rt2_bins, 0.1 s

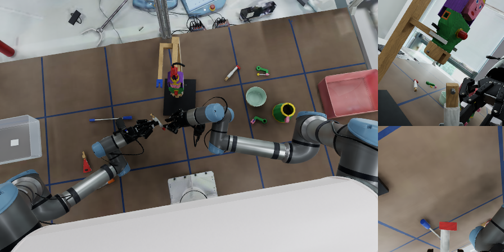R 395 70 201, 11 74 -66, -85 41 33, 31. L 412 125 198, 30 -95 -11, -77 -31 56, 16. Camera 155 -8 1347, 18 -3 -98, -18 -98 -1

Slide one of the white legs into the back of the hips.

0 128 130 126 128 128 128 163 128 128 128 128 128 128 255
